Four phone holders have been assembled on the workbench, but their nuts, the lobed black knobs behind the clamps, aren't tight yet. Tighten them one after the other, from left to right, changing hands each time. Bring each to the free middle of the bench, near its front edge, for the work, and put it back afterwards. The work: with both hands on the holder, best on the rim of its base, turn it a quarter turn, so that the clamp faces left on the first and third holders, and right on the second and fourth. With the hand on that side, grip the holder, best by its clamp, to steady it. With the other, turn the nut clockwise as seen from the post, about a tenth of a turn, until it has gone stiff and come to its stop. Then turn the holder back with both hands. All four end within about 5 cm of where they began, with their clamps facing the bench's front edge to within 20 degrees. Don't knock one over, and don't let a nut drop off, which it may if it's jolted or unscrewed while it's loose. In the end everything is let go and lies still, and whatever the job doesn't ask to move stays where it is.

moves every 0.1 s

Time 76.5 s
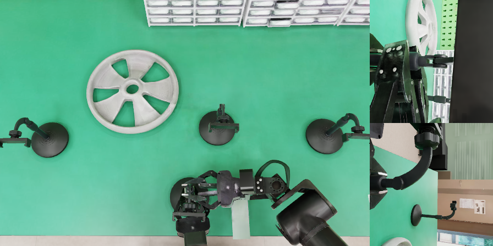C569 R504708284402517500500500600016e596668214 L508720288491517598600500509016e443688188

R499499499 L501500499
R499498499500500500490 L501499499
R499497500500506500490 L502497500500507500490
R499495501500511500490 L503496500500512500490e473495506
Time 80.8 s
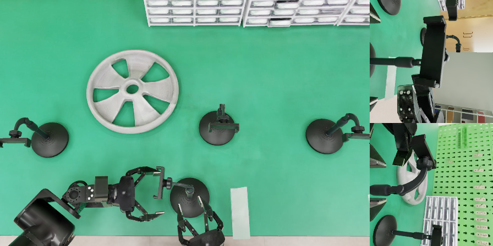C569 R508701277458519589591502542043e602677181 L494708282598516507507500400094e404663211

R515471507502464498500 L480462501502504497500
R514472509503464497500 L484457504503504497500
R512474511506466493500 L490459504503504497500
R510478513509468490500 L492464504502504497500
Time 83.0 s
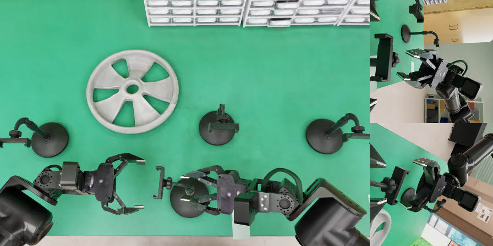C569 R504686282406532514500459591043e612658211 L487687284599511500500503400096e397656210

R495502502499502500500 L508501501
R489504504499504500500 L513501504500504500500
R484504503500505500500 L518503504500506500500
R484504501500504500500 L515501504500504500500
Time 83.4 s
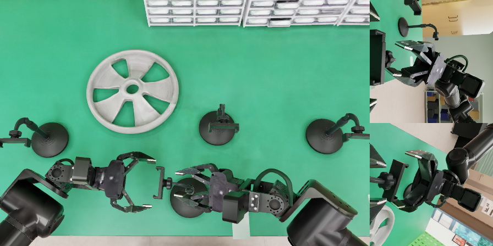C569 R499687285407532520506459591043e610659212 L493688284599510493493504400096e402659214

R487504499 L509501503
R491503499 L502501502500501500464
R495502500 L501501501500501500464
R499501501500501500472 L500501501500500500471
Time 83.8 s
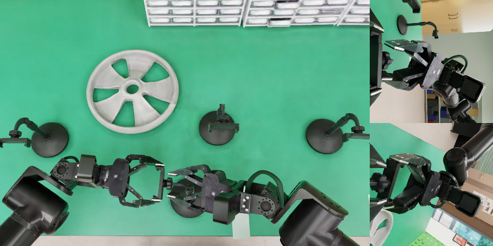C569 R496688285407532520506459591043e608661212 L494688284599510492491503400073e404659216

R500501501500501500472 L500500501500500500487
R500500499500500500480 L500500501500500500487
R500499500500500501488 L500500499500500500487
R500499500500500501488
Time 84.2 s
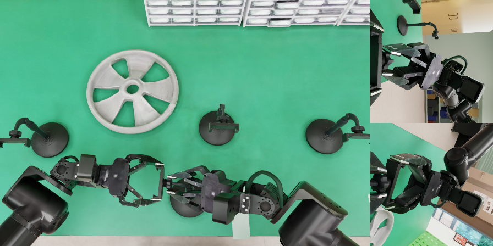C569 R496689285408532521507459591027e608661212 L494688285599510492491503400073e404659216

R500499500500500500488
hold
hold
hold
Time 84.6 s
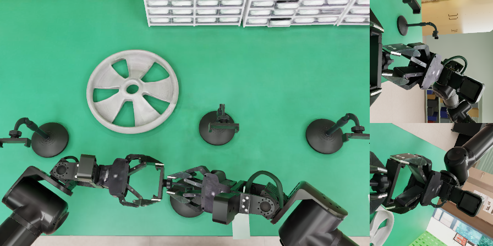C569 R496689285408532521507459591027e608661212 L494688284599510492492503400073e403659216

hold
R500500500496500501490
R500500500492500501490
R500500501485500501490
R500499501478500501490
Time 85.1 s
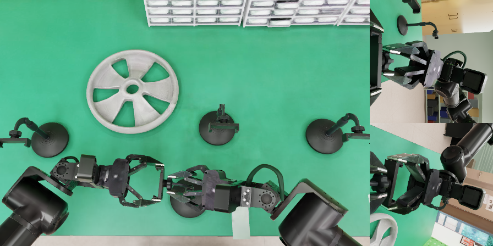C569 R496689284407533515507476597027e607660214 L494688284599510492491503400073e403659216

R500499501475500501490
R500499501474500502490
R500499502475500502490
R499499502476500501490
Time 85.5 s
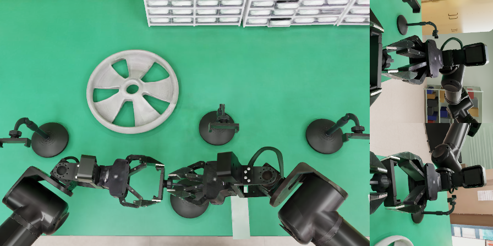C569 R496689284406534502508514599027e604659218 L494688284599510492491503400073e403659216

R499499502480500501490
R500499502485500501490
R500499502487500501490
R500500502488500501490
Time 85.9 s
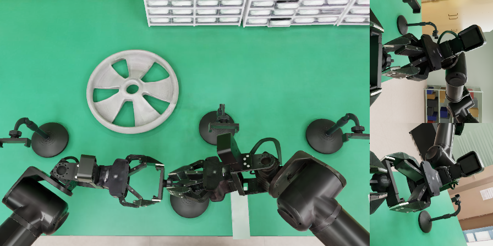C569 R496689284405532495507534594028e602659221 L494688284599510492492503400073e403659216

R500500502492500500490
R500500502495500500490
hold
hold
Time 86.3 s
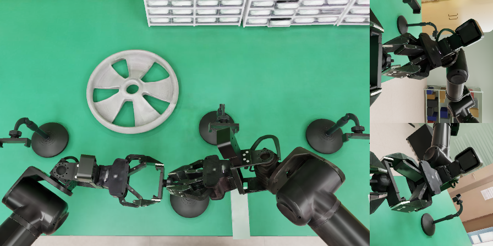C569 R496688284405531492507542590027e600658222 L494688284599510492492503400073e403659216

hold
hold
R500500501500500500514 L500500500500500500514
R500500501500500500513 L500500500500500500514
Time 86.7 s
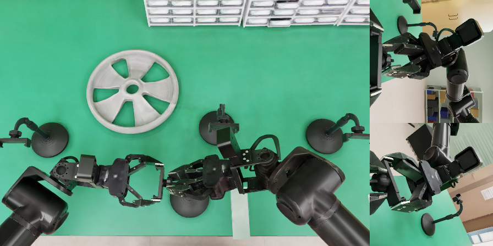C569 R496688285405531492507542590033e600658222 L494688284599510492492503400078e403659216

R500500500500500500510 L500500500500500500511
hold
hold
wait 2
R504499500501500500500 L497500500
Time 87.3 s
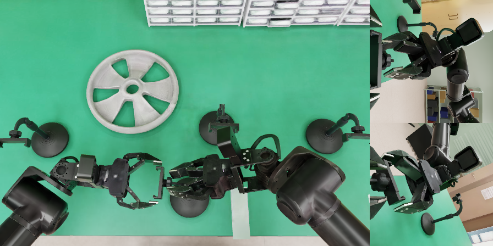C569 R496688285405531493507542590038e601658222 L494688284599510492492503400085e403659215

R508498500503500500500 L494500500
R518495500509500499512 L489503501500499501509
R525493499514500499512 L485508502500498501509
R530492497520503499508 L487520501499497502507
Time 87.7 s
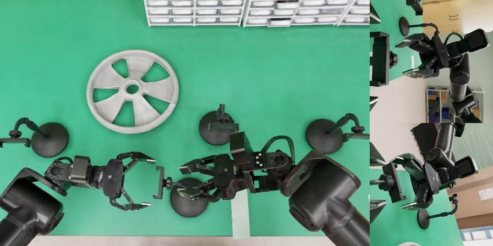C569 R503685285405532499508526596049e607657217 L490690284599511493492504400093e403659215

R531493494523506499500 L491529499498496503500
R525500490519514500500 L500538497497495503460
R518507489515520502500 L507544495497495504460
R509516483509527505500 L513543495497497503464
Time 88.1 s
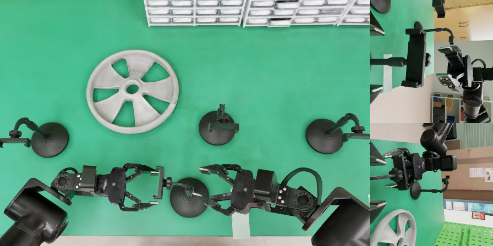C569 R512684285409527532533499594050e618657202 L491704284599516499498502400061e406663213

R504520483504533507500 L515538497498497502483
R498524479501534507500 L517531499499498501494
R496524481501534505500e482533456 L517527498
R491526481500534504500e467541460 L514519500
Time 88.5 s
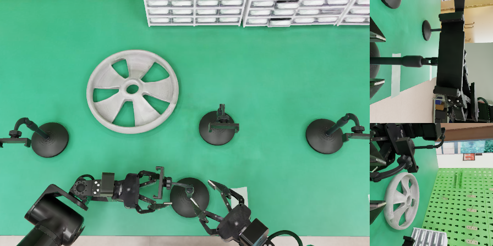C569 R514691281432519571571497570050e617665187 L497715283599517500500501400050e413668214

R489526483499536503500 L510513499
R486527484498536502500 L504507500
R483527486498535502500 L501504500
R484525489498531502500 L499502500
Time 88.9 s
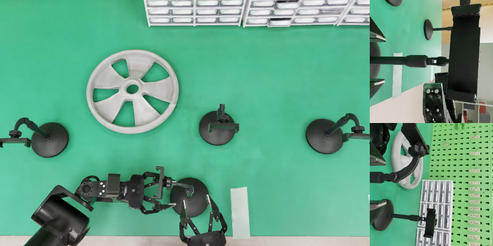C569 R511700277484516597599499516050e592683175 L499718283599517500500501400050e416670215

R484523491498526502500
R489516495498518501500
R491511496498510500500
R497505498500505500500
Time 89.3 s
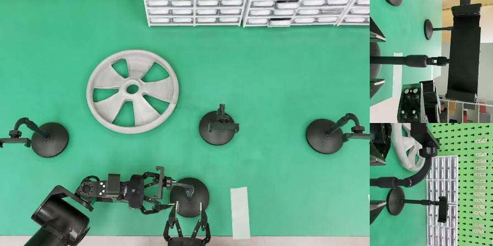C569 R508705276506517598600500493050e574688172 L499718283599517500500501400050e416670215

R497503498
R499503498
R499502498e503500503
R499502499e503500503
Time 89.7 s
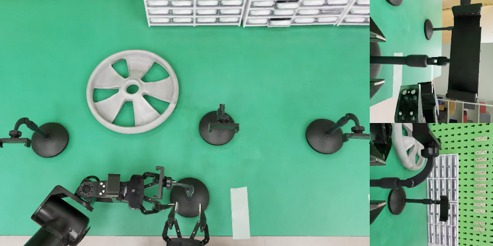C569 R507706275508517598600500492050e573688172 L499718283599517500500500400050e416670215

hold
hold
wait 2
R500500504 L505501500
R501501509 L509502501
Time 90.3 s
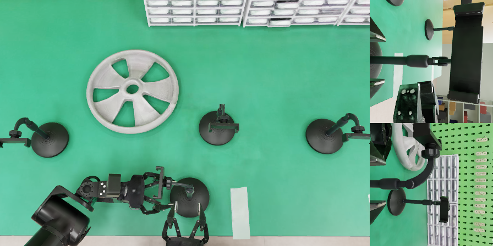C569 R507706276508517598600500492050e574688173 L499718283599517501501500400050e416670215

R502503518500499500500 L519503501500499500500
R503503526e503499523 L526504502
R504502526e503498525 L527502500
R502500524 L523501501
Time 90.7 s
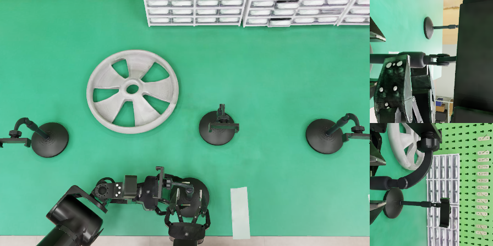C569 R508708285507518598600500493050e574687180 L509720283598517501501500400050e421672216

R501501515 L514501502
R501500510 L510500501
R500500505500500500460e503499508 L504500502500499500460
R500500502500500500460e504499507 L502500501500499500460
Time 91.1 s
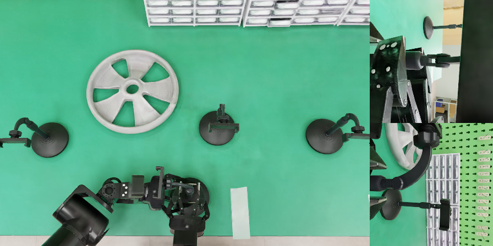C569 R508708288507518598600500493039e574687183 L512721283598517502502500400040e423672217

R500499501500499500469 L501499500500500500467
R500500500500500500488 L501499500500500500486
R500500500500500500492 L500499500500500500491
R500500500500500500492 L500499500500500500491
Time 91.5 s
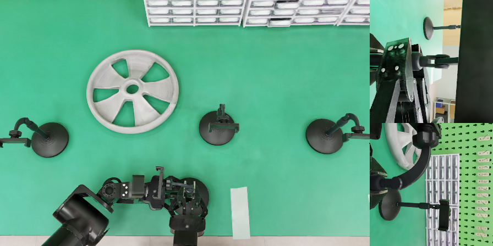C569 R508708288506517598600500494016e574687184 L512721284598518502502500400016e422672217

R500500500500500500492 L500499500500500500491
L501498500
R500498500 L501498500
R499497500500494500490 L501496501500494499490
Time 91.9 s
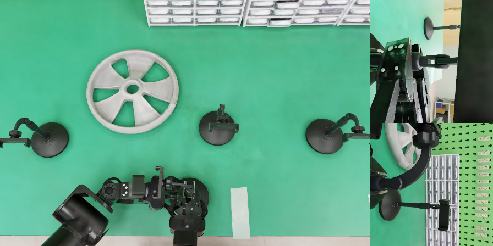C569 R508708288505517598600500495016e576686185 L512721284598518504504500400016e421672216

R498496500500488500490e527494508 L500495502500488499490
R497496499500478500490e543488509 L500495502500479499490
R496495499500471500490 L499494503501472500490
R497496497500467500490 L499496501500469499490
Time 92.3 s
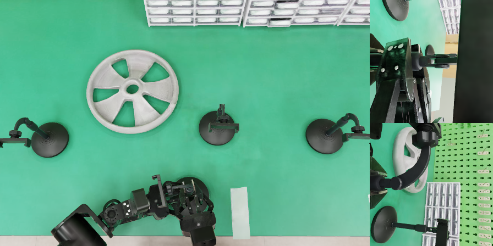C569 R506708289472519594596500529016e591681188 L512720286591518537537500407016e414673206

R496496497501466500490 L499496501500467499490
R498497497501466500490 L498496501500466499490
R498497497501465500490 L498496501500466499490e513518466
R499497498501465500490 L498497501500466499490e524522468
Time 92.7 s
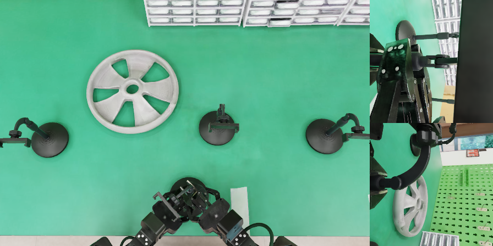C569 R505707287433518572573501568016e605673193 L511720287567518572573502432016e413677195

R499497498501466500490 L497497501500465498490
R499497499501466500490 L497497501500465498490
R500498500501466500490 L497497502500465498490
R500498502501470500490e478499530 L497498502500468498490
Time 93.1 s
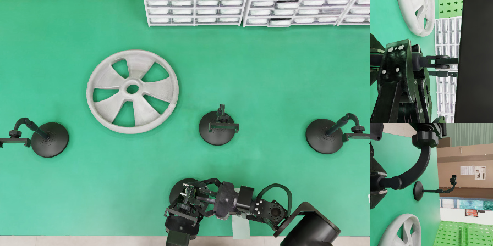C569 R504707284404518523524500597016e605668206 L509720287517518597598501482016e431686185

R500500502500474500490e472501529 L497499502500472499490
R500501504500483500490 L498501502500480500490
R500502505501490500490 L499502502501487499490
R500503504501495500490 L500502501501494499490
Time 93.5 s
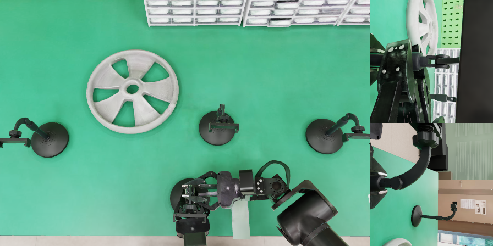C569 R504708283402518499499500600016e597668214 L508721287492517598600500508016e445689183

R500502505 L500501501e497499511
R501502504 Le493499511
R502502503
R502502503 L502501499
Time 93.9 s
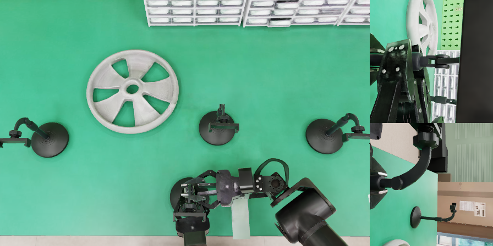C569 R503708284402517498498500600016e595668215 L508721288491517598600500509016e444689186

R502502503 L502501498
R502502502 L502501499
R502502502 L501501499
R502502502 L501501499
R502501502 L501501499
R502502502500502500519 L501501499500501500517
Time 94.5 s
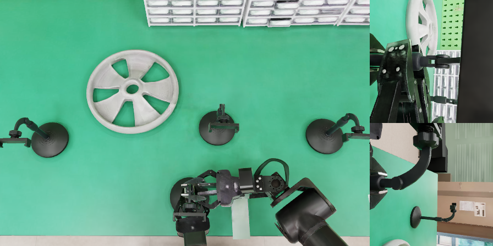C569 R503708284402517499499500600017e595668215 L508721288491517598600500509017e445689186

R501502502500501500519 L501501499500501500517
R501501501500500500516 L500501499499500501514
R499499500500500500505 L499500500499499501505
R499498500
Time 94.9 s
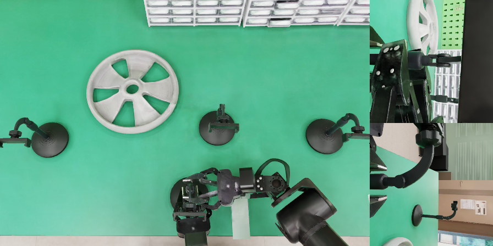C569 R504709284402518500500500600034e595668215 L508721288491517598600500509031e444689186

hold
hold
R500500500500500500515 L500499496500500500518
R500500500500501500515 L501498491500500500518
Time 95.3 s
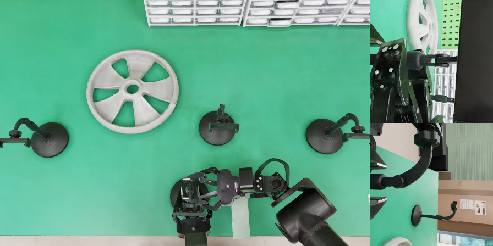C569 R504708284402518500500500600043e596668214 L508720287491517598600500509041e443689185

R500500501500508500511 L501497482500505500513
R500500501500514500500 L501497476500509500500
R501501499499524500500 L496498478500520500500e448489496
R501500500499533500500 L494498481500530500500e432480502
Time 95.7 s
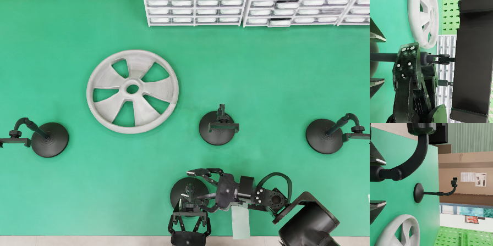C569 R504708288404518523523499597050e602669208 L509719279507518598600498493049e433687183

R501501494499535501500 L484496488501535502500
R500501494499535501500 L483495491501537501500
R500502494499536501500 L478495497501537501500
R500500495499536501500e479524465 L476496500501537501500
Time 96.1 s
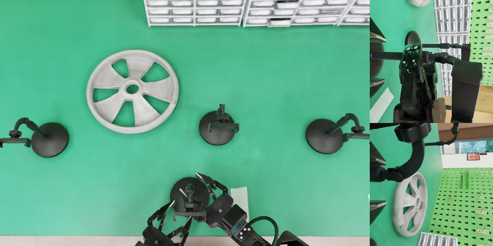C569 R507708289436518574575498566050e604674193 L503718274564517575576498436049e405673189

R497500494499535502500e467527468 L474496506502535502500
R498499496499534503500 L474498510502532502500
R496500495499523502500 L480498511501522501500
R496500496499514501500 L485499511501512501500
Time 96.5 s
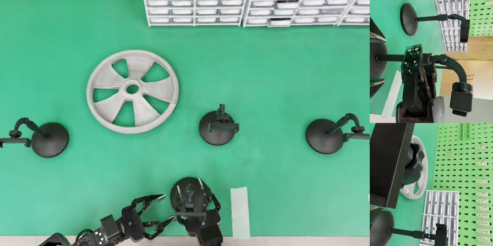C569 R507708289471517594595499530050e591682184 L495717275588517544545499410049e398665196

R499501499499507500460 L494499505501505501500
R498501499500502501460 L498500504
R500501499500500500469
R500501499500500500488
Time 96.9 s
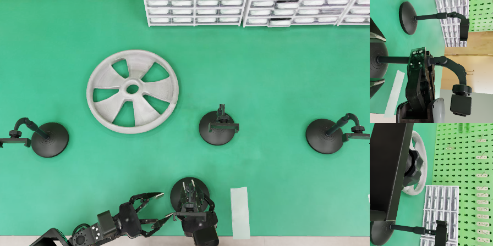C569 R507708289474517595597499526016e589683184 L494717276589517542542500409049e399665198

R499501499499500500492
R499501499499500500492
R500501499500500500492
R500500499
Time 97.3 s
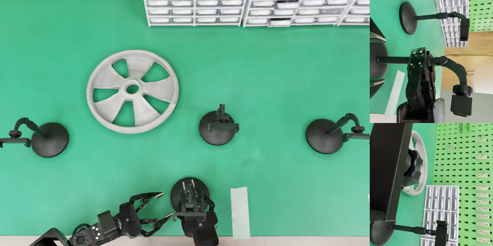C569 R507708288474517595597500526016e589683183 L494717276589517542542500409049e399665198

R500498499
R504494502
R509490504
R523488511
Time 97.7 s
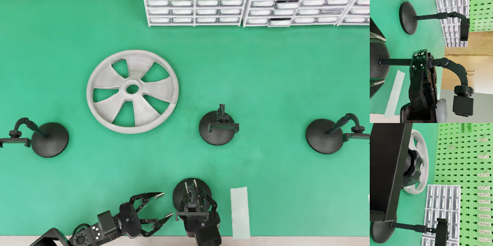C569 R508708288474519595596499526016e590683183 L494717276589517542542500409049e399665198

R534487517
R548489523
R554490525
R559492527e526486496 L501500503500505500500
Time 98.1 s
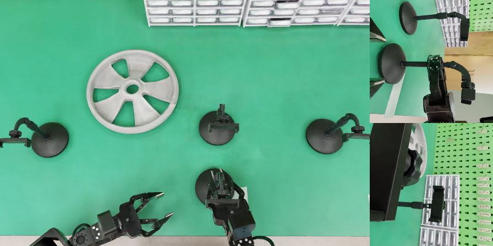C569 R528706296473519594596500527016e602677183 L495717276590517540541500409049e399665199

R559494527e522487496 L502500506500509500500
R561495526 L502500512500514500500
R560494526 L504501513500519500500
R557494529 L503500515501516500500e524510524
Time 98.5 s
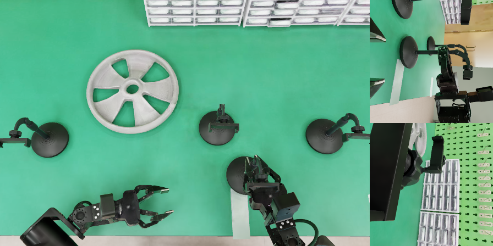C569 R548706304473519594596500527016e609672183 L496718278596517521521499402049e404667205

R553494532 L503500514501513500500e524508521
R543492540 L501501510500508500500
R535492547 L499499508
R521491557 L499500502
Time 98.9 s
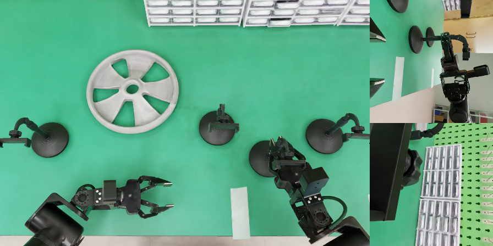C569 R566708320474520594596500527016e609670191 L497718282598518509509500400049e411669211

R514491563
R509492560
R507493556
R504495542e470498535
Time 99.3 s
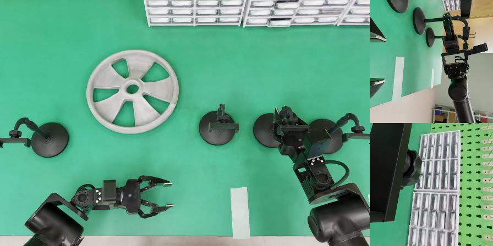C569 R570708341474519595596499527016e599671207 L497718282598518509509500400049e411669211

R502498530
R502500516
R502501507
R501502502
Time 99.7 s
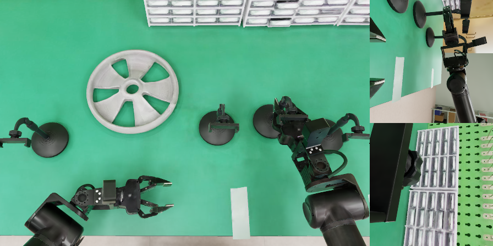C569 R571708347474517595596500526016e593671213 L497718282598517509509500400049e411669211

R501502501
R501502500
R501502500
R501502500
R501502500
R501502500
R501502500
R501502500
R501502500
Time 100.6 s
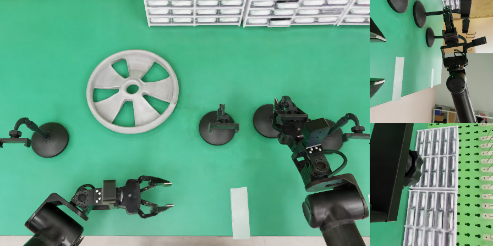C569 R571708347474517595596500526016e593671213 L497718282598517509509500400049e411669211

R501502500499500500517
R501502500499500500517
R500500500500500500514
R499498501
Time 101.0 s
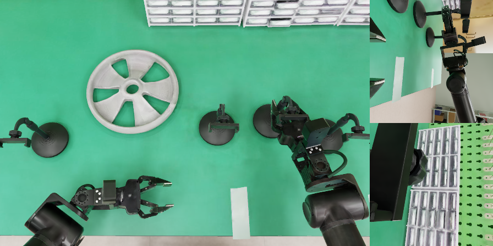C569 R571709347474518595597500526032e593671213 L497718282598517509509500400049e411669211

hold
hold
R499498501
R501497496500500500518
